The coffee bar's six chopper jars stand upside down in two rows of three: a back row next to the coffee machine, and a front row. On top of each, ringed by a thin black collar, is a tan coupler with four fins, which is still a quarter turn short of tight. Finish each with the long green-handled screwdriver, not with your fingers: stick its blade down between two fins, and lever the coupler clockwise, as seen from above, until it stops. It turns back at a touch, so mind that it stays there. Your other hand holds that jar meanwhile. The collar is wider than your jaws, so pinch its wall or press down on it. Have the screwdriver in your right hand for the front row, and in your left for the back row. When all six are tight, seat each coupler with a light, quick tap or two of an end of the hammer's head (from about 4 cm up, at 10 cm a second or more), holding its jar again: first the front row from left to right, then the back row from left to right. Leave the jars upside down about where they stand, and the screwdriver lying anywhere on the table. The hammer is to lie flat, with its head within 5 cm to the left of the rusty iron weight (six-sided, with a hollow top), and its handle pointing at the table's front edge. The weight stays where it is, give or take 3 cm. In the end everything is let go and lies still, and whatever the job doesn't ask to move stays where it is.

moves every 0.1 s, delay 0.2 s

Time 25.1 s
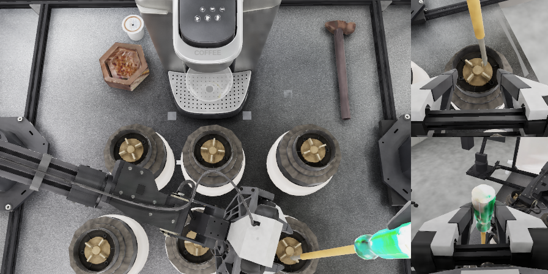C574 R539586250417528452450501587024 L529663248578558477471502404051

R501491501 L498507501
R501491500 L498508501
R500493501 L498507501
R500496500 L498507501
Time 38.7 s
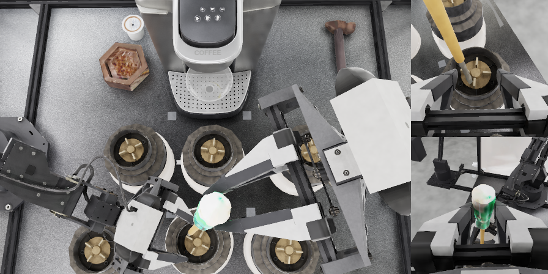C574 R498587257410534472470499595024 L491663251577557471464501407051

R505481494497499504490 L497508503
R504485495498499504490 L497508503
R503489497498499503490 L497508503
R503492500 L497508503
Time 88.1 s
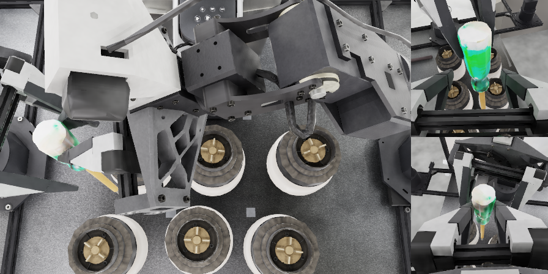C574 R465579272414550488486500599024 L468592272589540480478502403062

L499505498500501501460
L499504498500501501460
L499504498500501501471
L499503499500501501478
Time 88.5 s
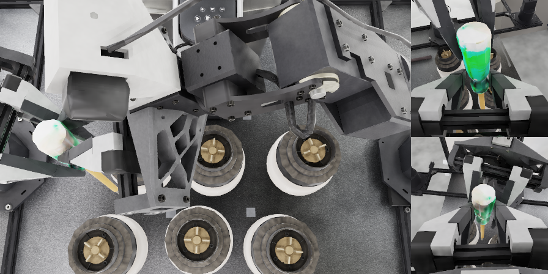C574 R465580272414550488486500599024 L468592272589540480477502403024

L500504499501501501478
L500503499501500501478
L500503500
L500502500
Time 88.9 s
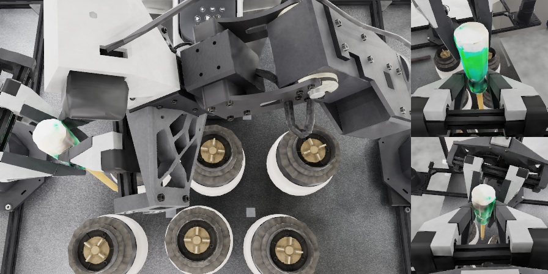C574 R465580272414550488486500599024 L468593271589541479477502403024

hold
hold
hold
hold
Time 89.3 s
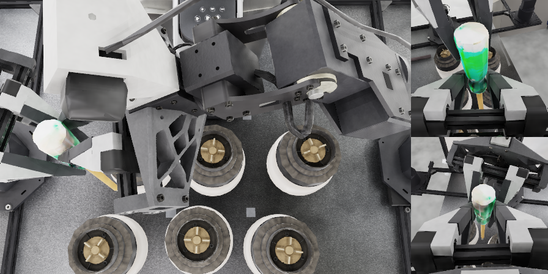C574 R465580272414550488486500599024 L468593272589541480477502403024

hold
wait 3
R500499500500500500527
R500499500500500500527
R500500501500500500522
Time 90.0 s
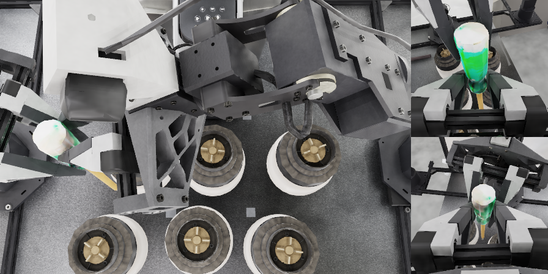C574 R465580272414550488486500599026 L468593272589541480477502403024

R499506501500500498505 L499494500
R499506500 L498493500499500497490
R500506500 L498494500
R499505500 L498495500
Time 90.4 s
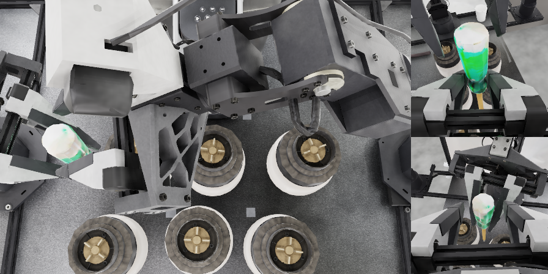C574 R465578272414549488486500599049 L468595271588543480477502403024

R499505500 L499498501
R500503500
R519491503
R541476506
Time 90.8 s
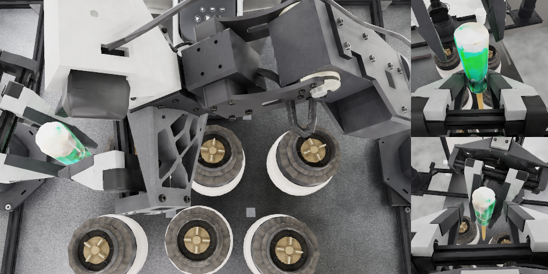C574 R465580272415551488486500599050 L468593271589541480477502403024

R546487512500502503500
R532496511500502504500
R522520515500503504500
R515541519499504503500 L496496514500496499490
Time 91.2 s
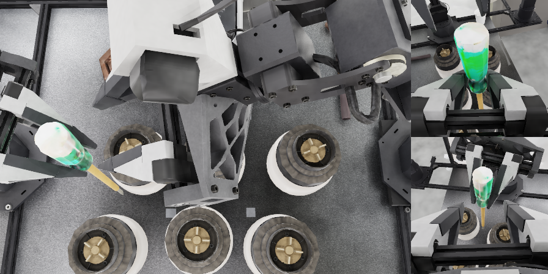C574 R477578274414550488486500599049 L468594271589541480477502403024

R511553522499504504500 L492492528499492498490
R507558522499505504500 L489490539499488497490
R506559521500505504500 L489491541499486497490
R505559520500504504500 L488491540500486497490
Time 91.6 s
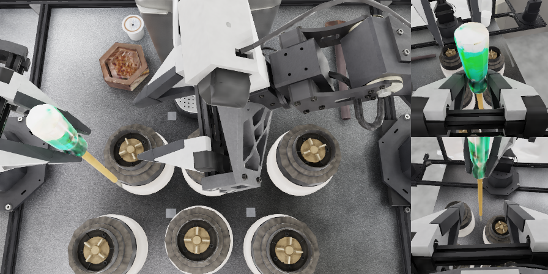C574 R480593279413548491490501599050 L466592277591539484482502402024

R505560520500504504500 L489492540500486497490
R505560520500505504500 L491501535500488498490
R505560521500505504500 L492508528500490498490
R504558518500504504500 L496517516500494499490
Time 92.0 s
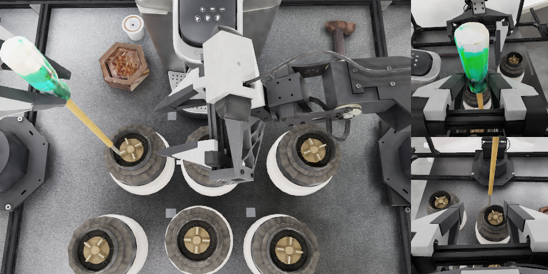C574 R482618286411544496495501600050 L461588292594534501501502400024

R502557517500504503500 L499521507
R498557513500503502500 L501516503
R494558509 L501507502
R491555505 L501503502
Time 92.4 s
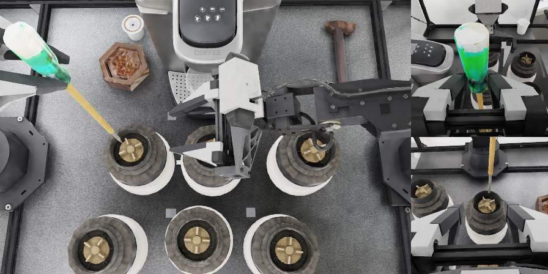C574 R483635291409541499499501600050 L460593296594533505505502400024

R490553503 L501502502
R494535502 L501501502
R497518502 L501501502
R499507502
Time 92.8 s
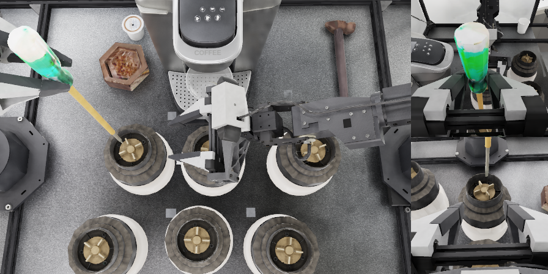C574 R480652292408540499500501600050 L460594296594533505505502400024

R500506502
R500505502
R500505502
R500504502
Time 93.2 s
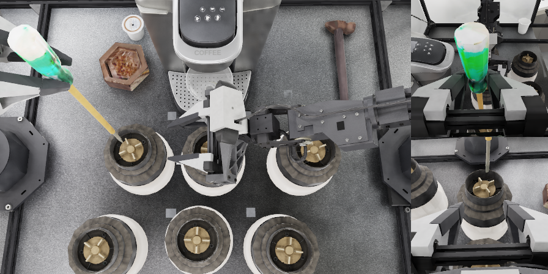C574 R480654292408540500500501600050 L460594296594533506506502400024

R500503502
hold
hold
hold
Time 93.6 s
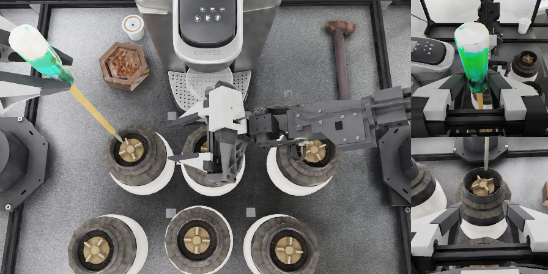C574 R480655292409540500500501600050 L460594296594533506506502400024

R488503500500500495500
R476505500500500491500
R467501500500500489500
R465499500500500490500
R475497500500500494500
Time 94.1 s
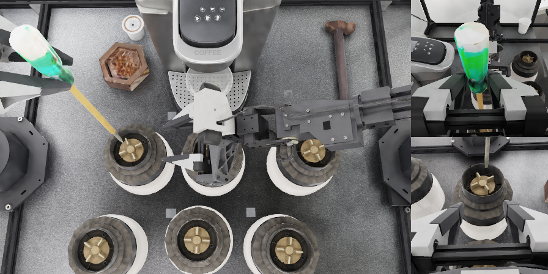C574 R474658292413550500500500600050 L460594296594533506506502400024

R479497500500500495500
R480498499499500496500
R481497499499500496500
R487499500
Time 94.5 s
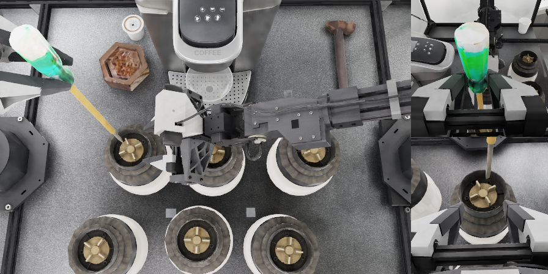C574 R467661292418558500500500600050 L460594296594533506506502400024

R491499500
R493498500
R495497500
R497499500
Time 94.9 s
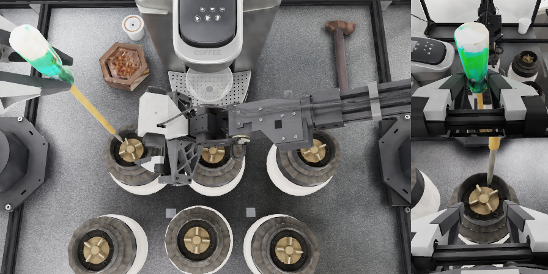C574 R464663292420560500500500600050 L460594296594533506506502400024

R498502500
R499505500
R501507500
R501506499
